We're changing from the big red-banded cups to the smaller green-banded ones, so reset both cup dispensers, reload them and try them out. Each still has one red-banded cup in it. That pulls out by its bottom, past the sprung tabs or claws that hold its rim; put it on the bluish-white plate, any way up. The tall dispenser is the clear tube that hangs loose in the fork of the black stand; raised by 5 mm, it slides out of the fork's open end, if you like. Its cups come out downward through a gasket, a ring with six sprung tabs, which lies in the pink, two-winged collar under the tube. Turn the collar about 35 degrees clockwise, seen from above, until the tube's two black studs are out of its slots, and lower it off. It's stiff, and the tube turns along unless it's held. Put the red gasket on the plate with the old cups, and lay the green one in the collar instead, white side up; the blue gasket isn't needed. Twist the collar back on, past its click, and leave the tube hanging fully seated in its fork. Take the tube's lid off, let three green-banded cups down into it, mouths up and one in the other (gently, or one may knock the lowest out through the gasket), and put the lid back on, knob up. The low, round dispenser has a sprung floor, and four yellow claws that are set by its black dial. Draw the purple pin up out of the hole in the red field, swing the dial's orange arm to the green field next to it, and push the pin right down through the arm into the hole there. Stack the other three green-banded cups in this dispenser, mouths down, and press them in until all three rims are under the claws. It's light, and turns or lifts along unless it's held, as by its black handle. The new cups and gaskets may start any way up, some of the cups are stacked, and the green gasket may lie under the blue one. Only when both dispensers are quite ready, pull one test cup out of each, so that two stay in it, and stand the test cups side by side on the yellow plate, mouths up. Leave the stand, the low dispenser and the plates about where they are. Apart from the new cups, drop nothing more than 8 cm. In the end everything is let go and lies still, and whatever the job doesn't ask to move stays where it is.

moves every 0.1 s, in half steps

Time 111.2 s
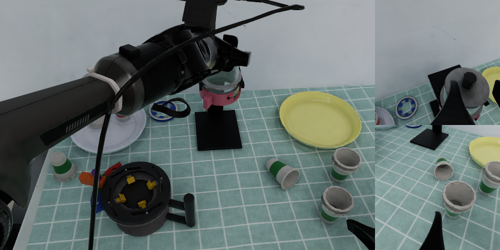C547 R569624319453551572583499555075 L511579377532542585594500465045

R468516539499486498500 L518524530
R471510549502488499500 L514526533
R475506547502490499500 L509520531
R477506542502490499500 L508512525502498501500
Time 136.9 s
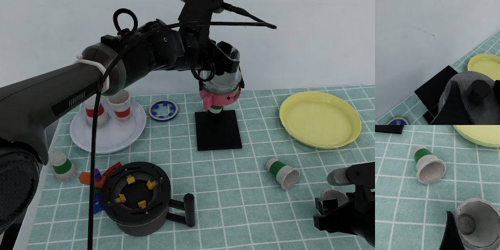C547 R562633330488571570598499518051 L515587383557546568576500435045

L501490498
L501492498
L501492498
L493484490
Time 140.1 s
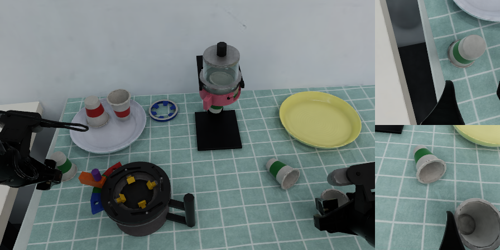C547 R562633330488571570598499518051 L424632343510589545598498482055

hold
hold
hold
L501506518500504500500
L503512537502506499500
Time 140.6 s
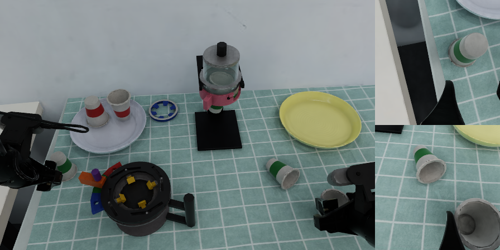C547 R562633330488571570598499518051 L423634343510589544598498482055

L506514553502508501500
L510508560504508501500
L513504557506506500500
L514502552506506500500
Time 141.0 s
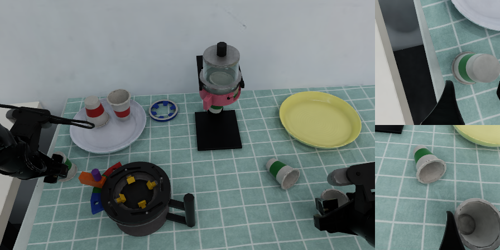C547 R562633330488571570598499518051 L424637350511589543598499479055

L513500544504504499500
L512498538504504499500
L510496526504502499492
L509494514502502499492
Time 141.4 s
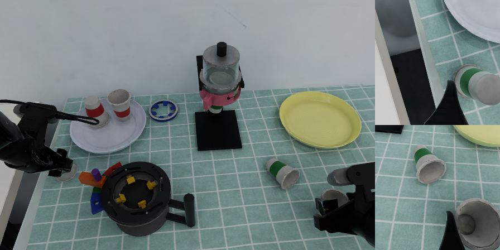C547 R562633330488571570598499518051 L424639354511589544597499477050

L509492510
L507492510
L507492510
L507492510
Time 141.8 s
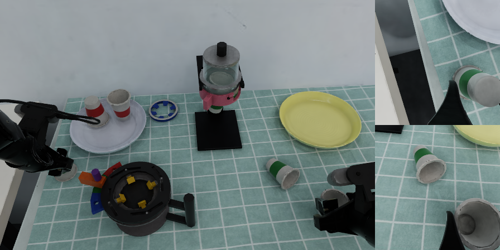C547 R562633330488571570598499518051 L425638355511589544597499477048

L505492509502500499476
L503496503501500498476
L502498501499500498488
L502500499500502500489
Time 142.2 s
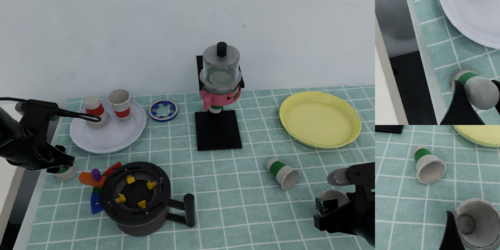C547 R562633330488571570598499518051 L425638356512589545597499477035

L502500499500500500489
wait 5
L504486499
L506472498
L542438502507500496490
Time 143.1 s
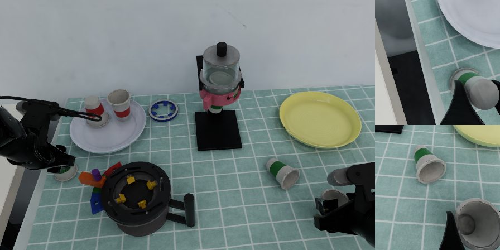C547 R562633330488571570598499518051 L426636355512589545597499477035

L575408506515500493490
L609388502522498491490
L629388490524496489490
L637404469519498486490
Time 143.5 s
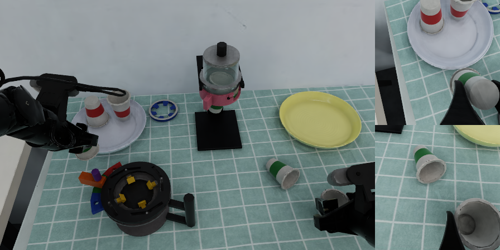C547 R562633330488571570598499518051 L445619356516582554597497476035

L637414456516502485490
L622444435509506489490
L611468420501510496490
L583506403490518509490
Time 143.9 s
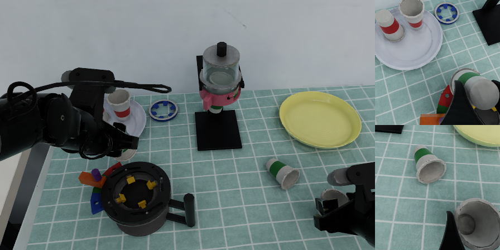C547 R562633330488571570598499518051 L465610348523579557596493472035

L561532393484524522490
L529530424487516519490
L507516460495506510490
L496500489
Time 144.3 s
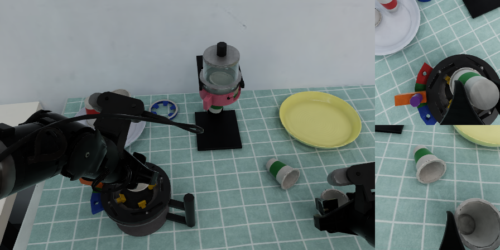C547 R562633330488571570598499518051 L473614334521585549592499462035

L495494497
L496494499
L496494499
L498496499
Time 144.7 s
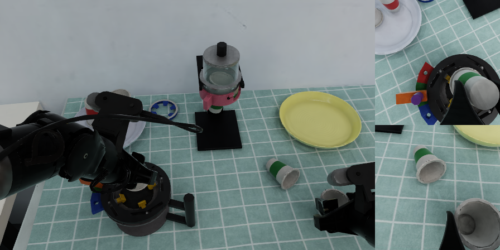C547 R562633330488571570598499518051 L473614334521584549593499462035

hold
hold
hold
hold
L499500490498500499490
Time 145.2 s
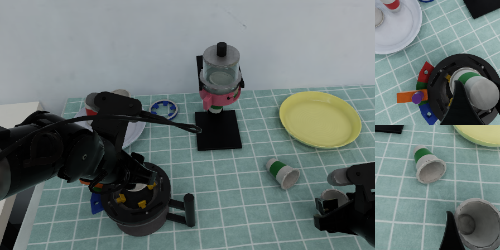C547 R562633330488571570598499518051 L472614334521584550593499463035

L497500478494502500490
L499500482
L500502485
L500502492
